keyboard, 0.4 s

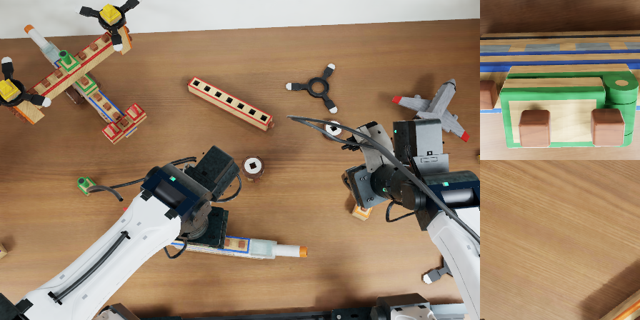R 221 714 248, -23 88 41, 91 5 41, 55. L -82 746 145, -1 100 -1, 99 1 -13, 73. Camera 893, -1 93 36, 100 1 0

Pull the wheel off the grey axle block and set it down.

L> d3 r9 w7 i1
